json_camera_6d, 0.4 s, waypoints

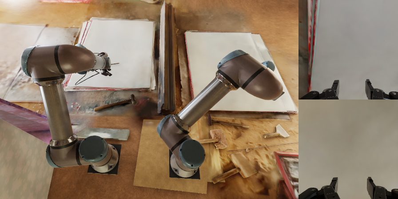R 648 -166 1276, -25 10 96, -94 20 -26, 56. L -313 -218 1294, 48 35 80, -23 -83 50, 50. Camera 1082, 0 -52 -85
{"right": {"position": [0.648, -0.166, 1.276], "rotation": [0.217, 0.975, -0.042, -0.945, 0.199, -0.260], "gripper": 0.056}, "left": {"position": [-0.313, -0.218, 1.294], "rotation": [-0.844, 0.430, 0.320, -0.233, -0.832, 0.504], "gripper": 0.050}}

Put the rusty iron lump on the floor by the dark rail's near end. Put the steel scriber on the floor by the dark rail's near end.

{"right": {"position": [0.656, -0.347, 1.385], "rotation": [-0.289, 0.936, -0.202, -0.953, -0.262, 0.154], "gripper": 0.063}, "left": {"position": [-0.320, -0.349, 1.373], "rotation": [-0.903, 0.360, 0.234, -0.201, -0.836, 0.511], "gripper": 0.050}}
